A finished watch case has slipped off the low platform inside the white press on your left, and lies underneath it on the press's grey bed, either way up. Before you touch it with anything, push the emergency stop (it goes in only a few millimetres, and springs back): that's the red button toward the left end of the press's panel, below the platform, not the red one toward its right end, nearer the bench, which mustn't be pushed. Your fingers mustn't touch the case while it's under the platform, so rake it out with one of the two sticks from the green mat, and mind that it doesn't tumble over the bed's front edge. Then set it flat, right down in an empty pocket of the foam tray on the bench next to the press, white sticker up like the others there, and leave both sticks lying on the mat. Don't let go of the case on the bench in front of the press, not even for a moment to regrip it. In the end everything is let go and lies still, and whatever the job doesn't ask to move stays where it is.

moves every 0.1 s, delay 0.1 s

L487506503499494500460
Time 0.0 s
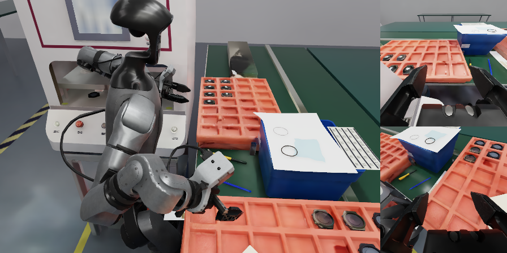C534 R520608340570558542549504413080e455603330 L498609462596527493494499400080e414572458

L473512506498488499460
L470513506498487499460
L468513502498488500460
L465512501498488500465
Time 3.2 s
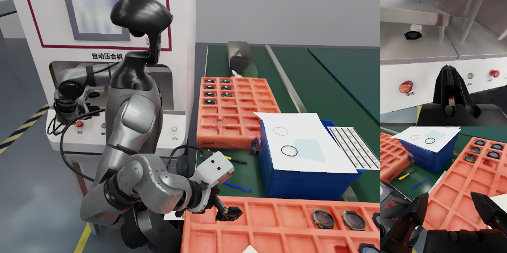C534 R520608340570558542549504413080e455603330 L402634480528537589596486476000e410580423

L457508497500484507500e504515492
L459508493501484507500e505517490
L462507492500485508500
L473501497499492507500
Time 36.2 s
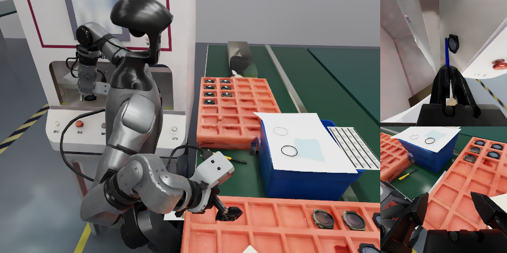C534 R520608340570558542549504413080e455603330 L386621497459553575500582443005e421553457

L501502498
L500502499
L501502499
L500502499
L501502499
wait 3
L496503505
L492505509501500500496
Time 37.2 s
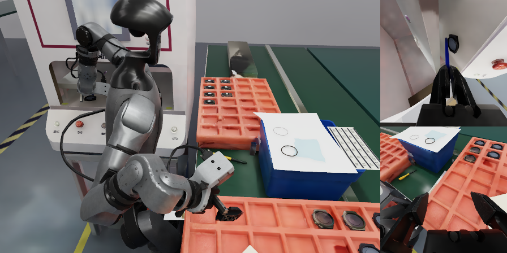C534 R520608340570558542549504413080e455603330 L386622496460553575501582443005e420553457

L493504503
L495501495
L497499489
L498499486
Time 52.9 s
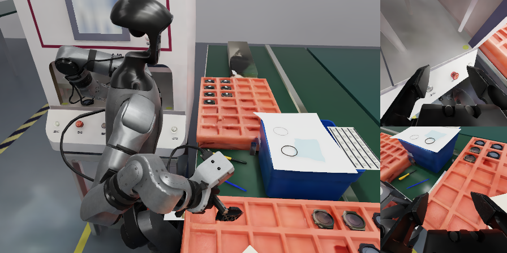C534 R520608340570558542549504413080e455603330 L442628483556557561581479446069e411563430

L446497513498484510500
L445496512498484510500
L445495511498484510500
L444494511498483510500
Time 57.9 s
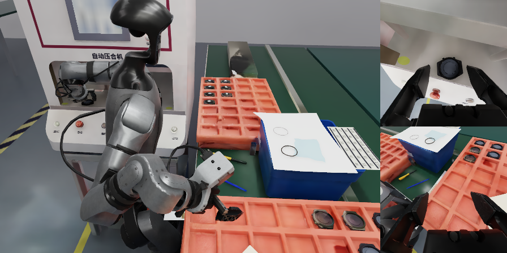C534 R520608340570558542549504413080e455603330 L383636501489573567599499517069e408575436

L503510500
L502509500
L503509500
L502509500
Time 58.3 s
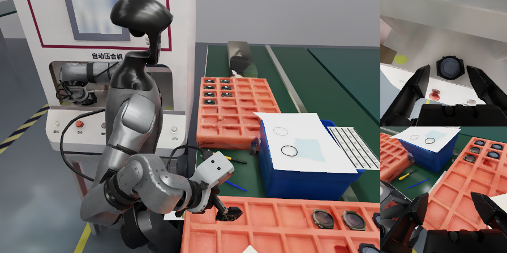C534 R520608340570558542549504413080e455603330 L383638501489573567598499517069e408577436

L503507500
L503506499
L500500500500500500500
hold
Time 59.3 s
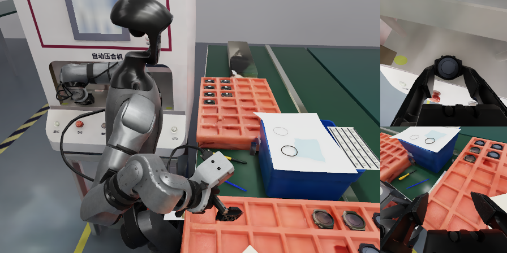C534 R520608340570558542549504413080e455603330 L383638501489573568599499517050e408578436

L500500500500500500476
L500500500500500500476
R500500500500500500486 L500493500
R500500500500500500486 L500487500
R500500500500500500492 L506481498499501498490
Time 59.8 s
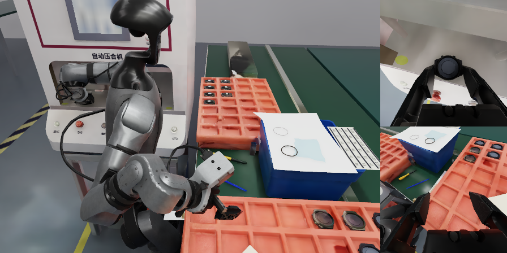C534 R520608340570558542549504413071e455603330 L382637501488573567599500517050e408576436

L512480497499502495490
L528482491496504489490
Re495495498 L542485487494507485490
Re495494498 L555489482493509481490
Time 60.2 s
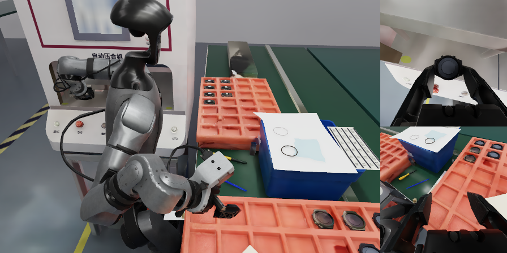C534 R520608340570558542549504413067e454603330 L387630498494576565599495514050e409570433

L561492479492510478490e504489483
R501498500 L565495478492511477490e503495483
L564496477492513478490
L564496475493514479490
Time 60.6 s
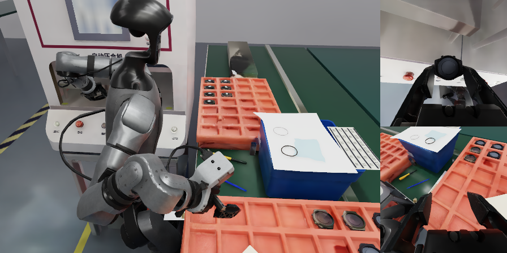C534 R520608340570558543550504413067e453602330 L406627490520580556596473504050e410565428

L562497474493513479490
L561497472493513478490
L561498470493513478490
L559498468493513477490e500510489
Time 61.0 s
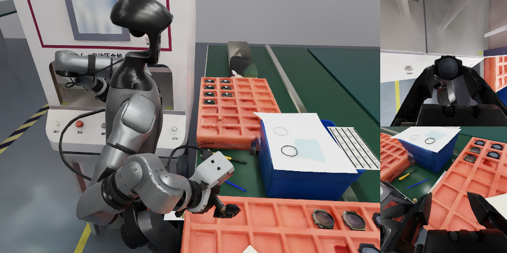C534 R520608340570558542549504413067e453601330 L427626481547576545587451492050e411564424

Re495495498 L558497468493513478490e499513490
Re495494498 L557497468493514478490
L555496469494515479490
L554497468494514478490
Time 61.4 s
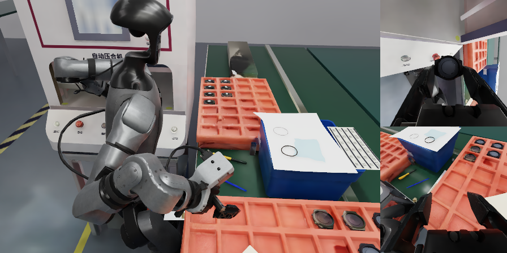C534 R520608340569558542549504413067e452600329 L445625471570565531571431485050e411567421

L553497467493514477490
R509492509500493496500 L551496466493514477490
R518483519500486492500 L550496465493515478490
R523478527501481490500 L549495465494515478490
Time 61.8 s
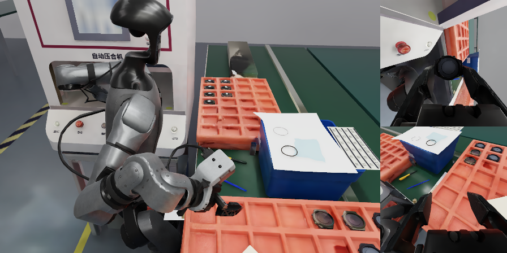C534 R522606341570556545553502415067e454600329 L462624461587547515549415480050e411574421

R521478529501480491500 L549494464494515477490
R519478529501480491500 L548492464494515477490
R519477530501480491500 L547491463493515477490
R517477531501480491500 L546488464493516478490
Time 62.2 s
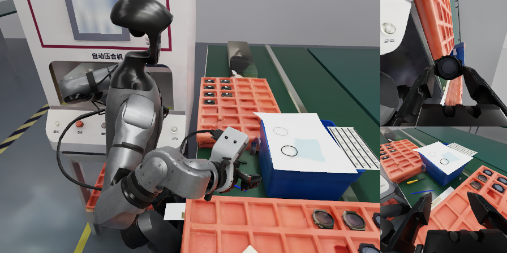C534 R530597351564546561571493430067e465598325 L477623450597525497524405479050e411585423

R516476531501480491500 L546486464494516477490
R514478532501480491500 L546483466494516478490
R513479534501480490500 L545481466494516478490e516541520
R512482536502480490500 L543477469493517478490e520540525
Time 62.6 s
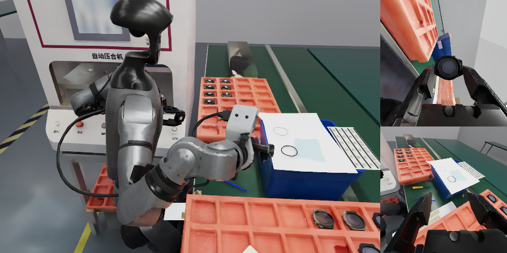C534 R537587362554538575584482449067e476595324 L493620440598500480497402482050e415599428

R510484537503480489500 L541474471493516478490
R509486538503481489500 L540469474493516478490
R507485539503481488500 L538465476493517478490
R507486540503482488500 L535460479493518478490
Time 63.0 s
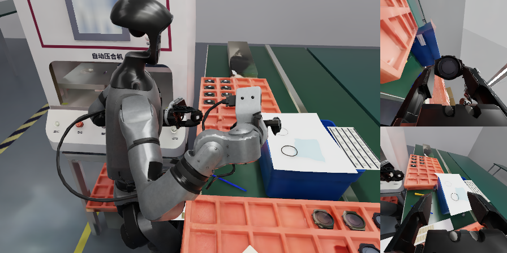C534 R540580375539528588590470469067e487594326 L507614433590477463472405489050e424613436

R506488541503482488500 L532457481492519478490
R505488542503482488500 L529452483493519479490
R503489543503482487500 L527449484493519479490
R501489545504482487500 L523445487493519479490
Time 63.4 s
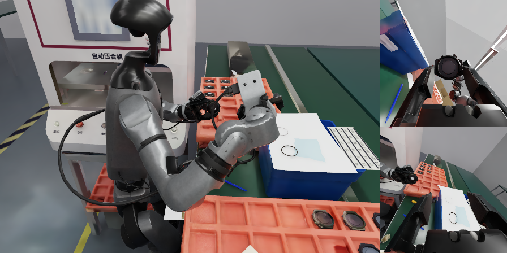C534 R542575390523519596589457487067e498594332 L520601429575456450450413501050e441623446

R500489546504482487500 L521443489493520479490
R498488547503483486500 L518446493492520480490
R497488548503483486500 L516449496490521481490
R495489548502484486500 L514456502487520484490
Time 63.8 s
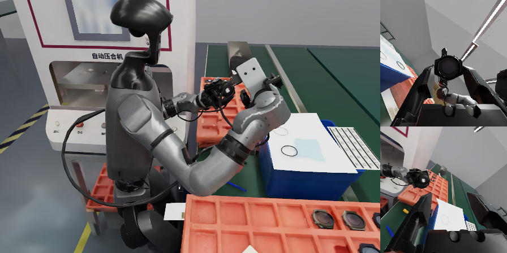C534 R542570406505511599582443503067e508594343 L529585428552438441434427518050e462624454

R493489548502485487500 L513459505486520486490
R493493543501490490500 L512465509484520490490e548483497
R493496539501493494500 L513469511482520493490e545481493
R494499535501497497500 L514473514481519496490
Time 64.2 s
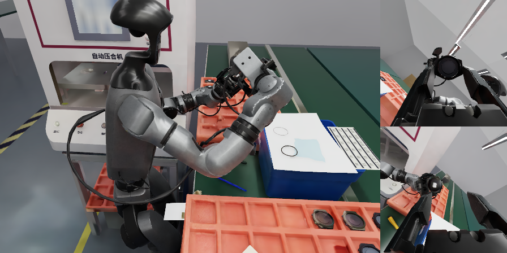C534 R541567421491509599573433513067e514593354 L535574432533423446433440544050e478618456

R494498534501498497500 L514474515483518497490
R495497523 L507478507489513496490
R496495513 L500482499495508495490
R497494505 L495484493499505494490
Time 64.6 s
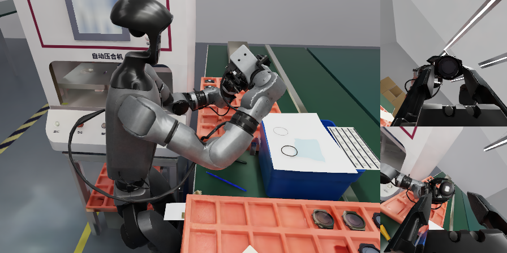C534 R540569430490509599572432514067e516593360 L541571439529414458442450564050e487613456

R496493504 L494482491501504493490
R495493504 L494482492501504493490
R495493504 L494482492501504493490
R496495503 L495487493501503494490
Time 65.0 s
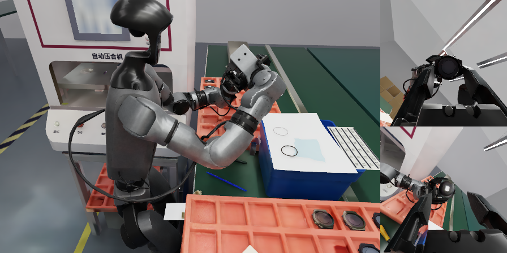C534 R540568431490509599572432514067e516592360 L541570438526413458442451565050e488613455

R497497502 L497492496501501496490
R497498501 L499496498
R498498501 L500498499
hold
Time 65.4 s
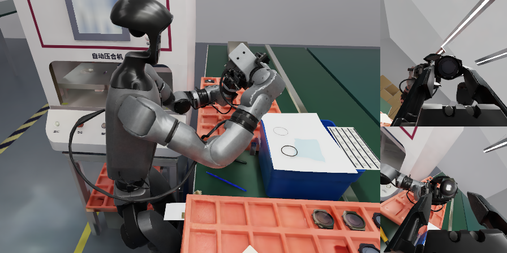C534 R539567431489509599571431514067e516592361 L540567437522412457442453566050e489612455

hold
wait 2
R501501503
R500501507
R501501509
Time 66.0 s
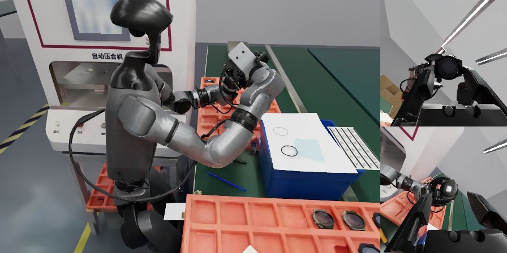C534 R539567432488508599571431514067e516592361 L540567437522413457441453566050e489612455

R502502508
R503502504
R502502504
R501501505
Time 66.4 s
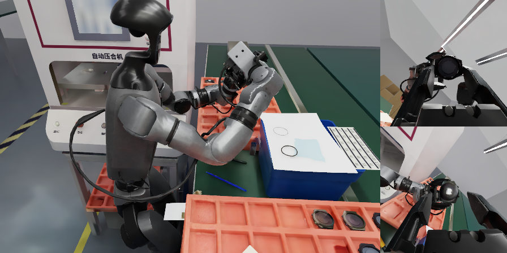C534 R539567435488508599571431515067e517592363 L540567437522413457441453566050e489612455

R501501506
R501501505
R502501505499501500500
R501501504
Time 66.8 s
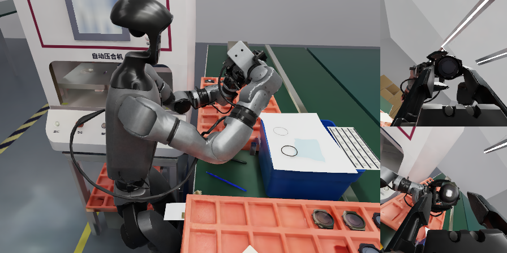C534 R539567436488508599571431515067e517592364 L540567437522413457441453566050e489612455

R501502504
R501502504
R501501505
R501501505
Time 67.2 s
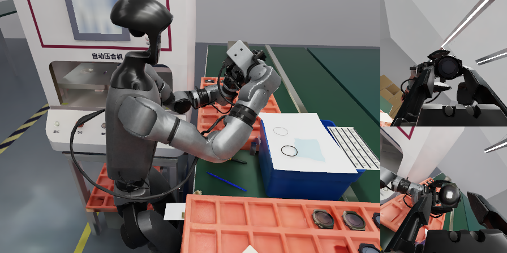C534 R539567438488509599571431515067e517591365 L540567437522413457441453566050e489612455

R501501505
R501502504
R501501505
R501501504
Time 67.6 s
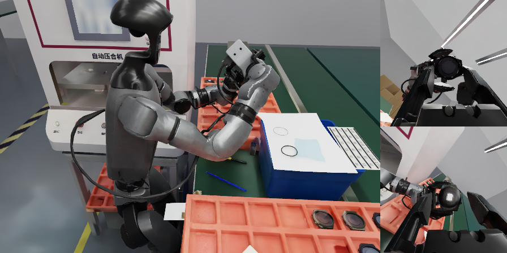C534 R538568440488509599571432515067e517591366 L540567437522413457441453566050e489612455

R502501502
R502501501
hold
hold
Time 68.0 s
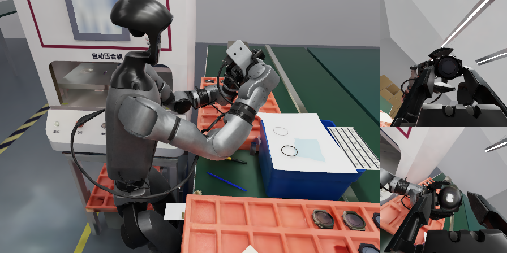C534 R539568440488509599572432515067e517591367 L540567437522413457441453566050e489612455

hold
R500500500500500499461
R500500500500500500461
R500500500500500500475
